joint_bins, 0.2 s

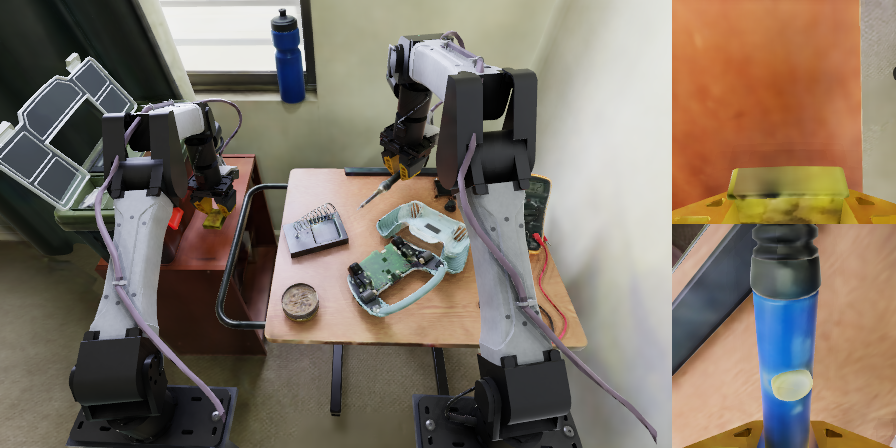R joints 11 146 134 -82 -2 54, 466 -136 50, -7 3 -100, -69 -72 3, 15. L joints 7 164 137 -73 -1 15, 473 294 -89, -18 0 -98, -14 -99 2, 35. Camera -103 -32 559, 64 4 -77, 4 -100 -2

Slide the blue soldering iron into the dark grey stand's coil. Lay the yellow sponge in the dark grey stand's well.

127 80 73 157 134 134 0 128 105 118 123 129 127 64
